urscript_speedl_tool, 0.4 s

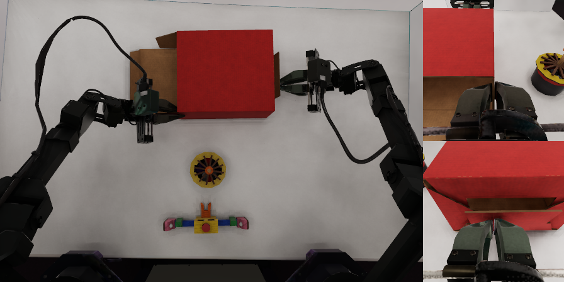R 189 789 197, -86 51 -1, 0 1 100, 0. L -69 770 119, 85 52 1, 1 -1 -100, 3. Camera 854, 1 100 7, 100 -1 0

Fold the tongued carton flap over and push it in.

speedl(in_tool([0.019, 0.000, 0.032, 0.00, 0.00, 0.00]), a=5) # right
rq_move(255) # right
speedl(in_tool([-0.001, 0.000, 0.000, 0.00, 0.00, 0.00]), a=5) # left
rq_move(255) # left
